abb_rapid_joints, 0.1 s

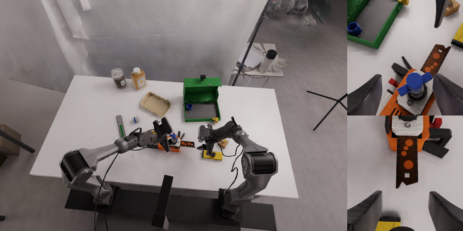R joints 23 96 -46 44 49 -110, 263 -152 94, 4 55 -84, 100 -7 0, 53. L joints -46 85 -48 -36 10 52, 271 0 161, 45 -59 -67, -86 -48 -15, 55. Camera -150 -30 1059, 51 2 -86, 6 -100 1
T_ROB_R: MoveAbsJ [22.7,95.7,-46.1,44.5,49.1,-109.7], vmax, fine, tool0;
T_ROB_R: g_MoveTo 52.7;
T_ROB_L: MoveAbsJ [-45.5,85.2,-48.4,-35.8,10.5,51.6], vmax, fine, tool0;
T_ROB_L: g_MoveTo 54.7;

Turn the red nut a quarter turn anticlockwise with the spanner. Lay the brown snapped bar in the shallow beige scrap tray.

T_ROB_R: g_MoveTo 51.6;
T_ROB_L: MoveAbsJ [-39.9,88.4,-57.5,-36.6,29.1,62.4], vmax, fine, tool0;
